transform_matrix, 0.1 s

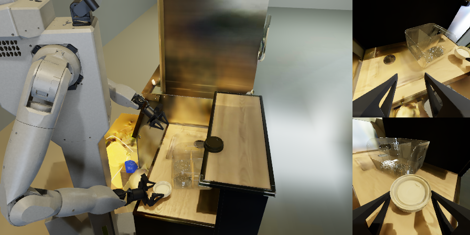R 330 -112 64, 90 35 -25, 37 -93 5, 88. L 400 267 184, 69 -52 -51, -60 -80 0, 60. Camera 306 -1034 1135, 10 82 -56, 99 -12 0
right matrix: 0.216 0.370 0.903 0.330 0.142 -0.927 0.346 -0.112 0.966 0.054 -0.253 0.064; gripper: 0.088
left matrix: 0.402 -0.603 0.689 0.400 -0.308 -0.798 -0.518 0.267 0.862 -0.004 -0.507 0.184; gripper: 0.060

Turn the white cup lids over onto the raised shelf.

right matrix: 0.131 0.398 0.908 0.320 0.278 -0.894 0.351 -0.119 0.952 0.206 -0.228 0.098; gripper: 0.084
left matrix: 0.401 -0.603 0.690 0.400 -0.309 -0.798 -0.517 0.267 0.862 -0.006 -0.507 0.184
